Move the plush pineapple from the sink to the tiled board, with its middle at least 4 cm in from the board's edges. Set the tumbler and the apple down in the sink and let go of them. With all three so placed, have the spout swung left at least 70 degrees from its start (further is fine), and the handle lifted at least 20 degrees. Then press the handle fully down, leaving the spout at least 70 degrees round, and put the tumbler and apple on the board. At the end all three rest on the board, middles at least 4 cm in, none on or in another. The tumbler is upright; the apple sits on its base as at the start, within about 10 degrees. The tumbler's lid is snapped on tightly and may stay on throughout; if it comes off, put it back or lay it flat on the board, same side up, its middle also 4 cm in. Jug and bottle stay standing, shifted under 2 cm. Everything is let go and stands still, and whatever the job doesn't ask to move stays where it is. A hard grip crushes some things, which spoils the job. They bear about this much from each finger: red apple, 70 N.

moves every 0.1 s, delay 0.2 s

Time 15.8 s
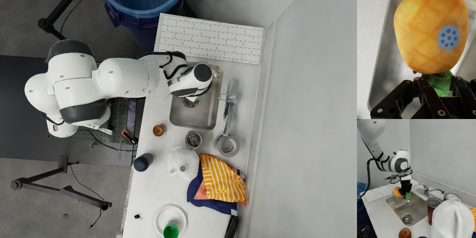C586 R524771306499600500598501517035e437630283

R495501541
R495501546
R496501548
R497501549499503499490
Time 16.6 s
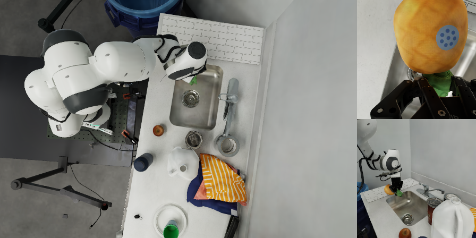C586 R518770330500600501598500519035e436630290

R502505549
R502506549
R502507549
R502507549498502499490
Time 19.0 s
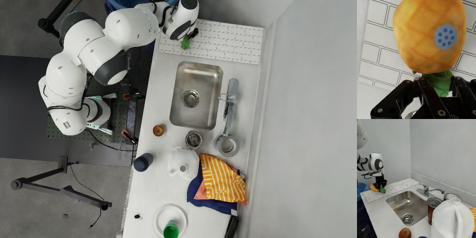C586 R509778379496600501598503518034e442644311

R511507505499501496490
R511507504498501496490
R511507504498501496490
R509507504499501497490
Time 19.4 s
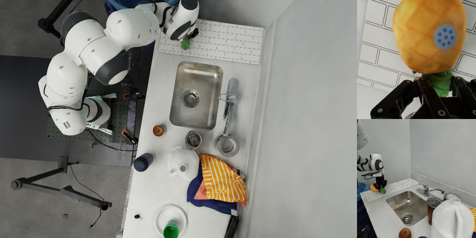C586 R509779380497600501598503518034e443644311

R506506504
R503503502
hold
hold
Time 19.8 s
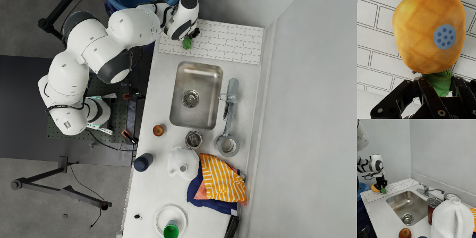C586 R511781381499600500598501518034e443646313

R500498499
R499499499
R499499499
R498499499
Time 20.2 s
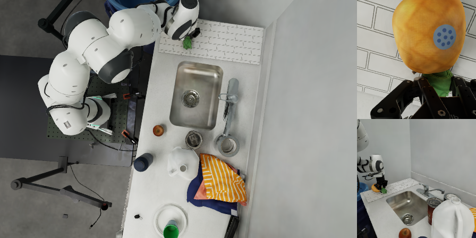C586 R512781381500600500599500517034e444647313

R498499499
R498499499
R498499499
R498499499
R498499499500500500538
R498499499500500500538
R498499499500500500537
R498499499500500500529
R499499499500500500519
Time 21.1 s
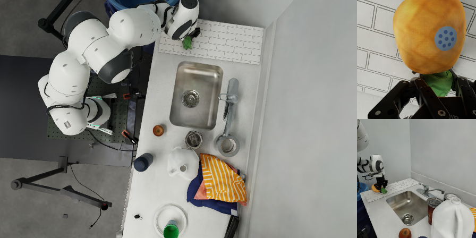C586 R512781381500600500599500517048e444647313

R499499498500500500510
R499499498
R499499498
R499499499
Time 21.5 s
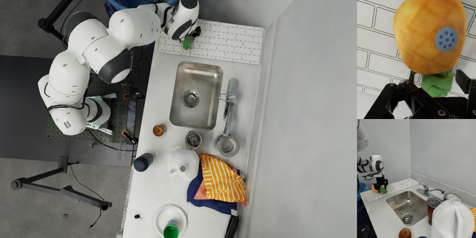C586 R512781381500600500598500517072e444647313

hold
hold
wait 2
R500493500
R500486500
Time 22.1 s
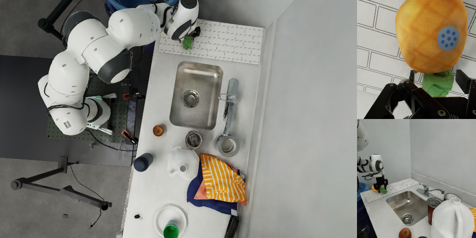C586 R512781381500600500598500517072e443646313

R500476500
R499468499
R496462496
R494458495499499502500
R491461489499496503500
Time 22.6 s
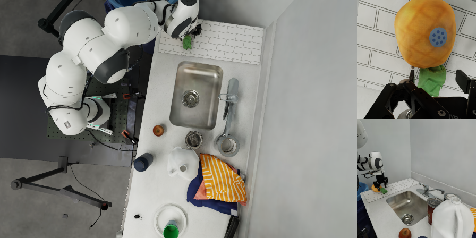C586 R513774381502600501598498517072e441643312

R488465485500493504500
R484474476500488504500
R482481469501484504500
R480489462501480504500
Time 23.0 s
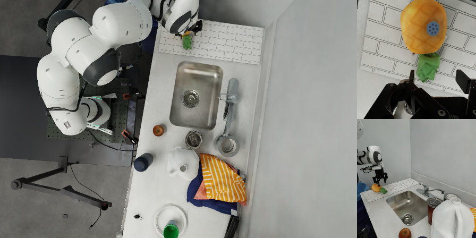C586 R513763378503600499598497521072e436637308

R478493458501477504500
R478496457502475503500
R478496457503474503500
R478496458503474503500
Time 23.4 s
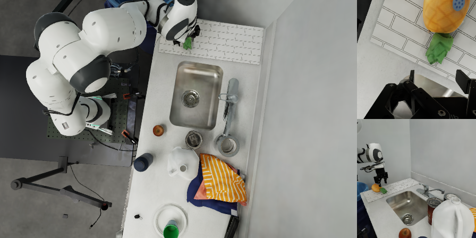C586 R510760366502600497592499538072e432631302

R479495458503474502500
R479495458503474502500
R480495459502474501500
R480495459502474501505
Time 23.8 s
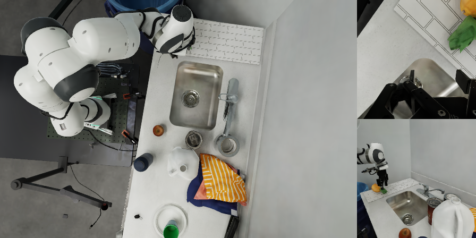C586 R505760352501600498580501560072e427626295

R481494460503474501505
R481494460503474501505
R482494459503474501500
R482494459502474501500
